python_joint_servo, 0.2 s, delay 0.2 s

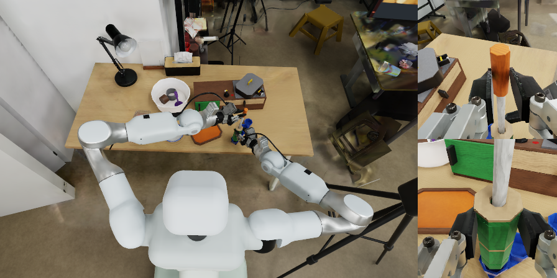R joints -3 11 -50 120 80 -6 15, 553 -184 137, 82 44 -38, 47 -88 -1, 38. L joints -49 -61 76 -103 -104 14 -9, 537 -189 301, 46 -79 -40, -88 -47 -8, 17. Camera -146 -24 1243, 50 -1 -87, 2 -100 2
right.servo_j([-0.045, 0.196, -0.865, 2.100, 1.404, -0.112, 0.260])
right.gripper.move(0.038)
left.servo_j([-0.858, -1.064, 1.329, -1.804, -1.823, 0.245, -0.158])
left.gripper.move(0.017)

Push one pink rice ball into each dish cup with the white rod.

right.servo_j([-0.044, 0.196, -0.863, 2.101, 1.403, -0.110, 0.259])
right.gripper.move(0.000)
left.servo_j([-0.826, -1.065, 1.355, -1.808, -1.796, 0.220, -0.164])
left.gripper.move(0.000)
